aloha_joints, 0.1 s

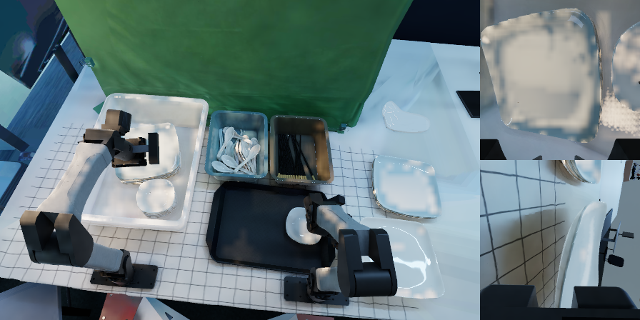R joints 6 83 30 -50 63 14, 120 -437 83, -1 -90 -44, 1 -44 90, 5. L joints 0 84 74 -57 -3 81, 335 351 179, 39 5 -92, -91 -15 -39, 35. Camera -112 -47 966, 51 2 -86, 7 -100 3
[-0.004, 1.474, 1.299, -0.996, -0.049, 1.416, 0.48, 0.102, 1.441, 0.526, -0.879, 1.099, 0.236, 0.07]

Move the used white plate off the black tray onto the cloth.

[-0.009, 1.490, 1.298, -1.017, -0.060, 1.417, 0.48, 0.055, 1.552, 0.442, -0.600, 1.062, 0.153, 0.00]
